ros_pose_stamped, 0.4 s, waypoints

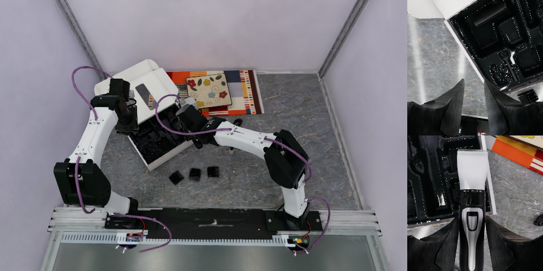R 335 80 111, 65 33 -69, 45 -89 0, 34. L 304 314 156, 36 12 -93, 12 -99 -8, 25. Camera -165 -4 944, 49 4 -87, 1 -100 -3
right_pose: {position: {x: 0.3354, y: 0.0797, z: 0.1107}, orientation: {x: -0.892, y: -0.215, z: -0.386, w: 0.091}}
right_gripper: {position: 0.0342}
left_pose: {position: {x: 0.3041, y: 0.3138, z: 0.1564}, orientation: {x: -0.980, y: -0.054, z: -0.184, w: 0.050}}
left_gripper: {position: 0.0254}

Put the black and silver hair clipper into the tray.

right_pose: {position: {x: 0.3744, y: 0.1692, z: 0.1154}, orientation: {x: -0.862, y: -0.277, z: -0.401, w: 0.138}}
right_gripper: {position: 0.0000}
left_pose: {position: {x: 0.2975, y: 0.3185, z: 0.1624}, orientation: {x: -0.954, y: -0.171, z: -0.239, w: 0.050}}
left_gripper: {position: 0.0253}
